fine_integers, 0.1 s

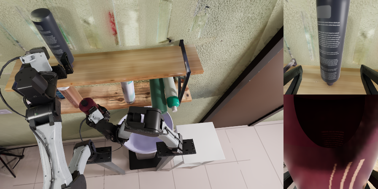R 220 211 108, 82 56 -10, 57 -81 12, 77. L 291 273 456, 99 10 -2, 10 -100 1, 97. Camera -159 -43 884, 51 -3 -86, -9 -100 -2
22045,21073,10806,-19836,-7561,-18612,7676,29114,27315,45626,-21907,-1143,-21560,9706

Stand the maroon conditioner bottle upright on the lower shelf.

22283,21653,13760,-19078,-6528,-18931,3609,29116,27304,45623,-21910,-1130,-21570,9820
